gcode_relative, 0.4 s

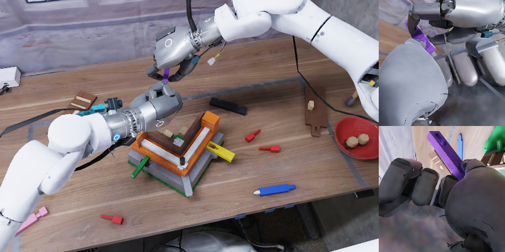R 607 29 287, 25 12 -96, -34 -92 -20, 11, tips -28 -147 244, -28 -168 247, -8 -135 151, 11 -139 143, 32 -146 135. L 556 40 303, 95 -26 -17, -28 -96 -7, 12, tips -19 156 236, -19 175 237, 0 141 147, 18 144 139, 35 150 128. Camera 48 86 883, 55 -12 -83, -21 -98 0

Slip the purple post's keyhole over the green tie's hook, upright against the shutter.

T1 G91 G1 X0.0 Y0.0 Z0.0 A0.0 B0.0 C0.0 S14.2
T1 M100 (thumb) -1.0 2.1 0.9
T2 G91 G1 X-0.2 Y-0.2 Z-0.3 A0.0 B0.0 C0.0 S0.0
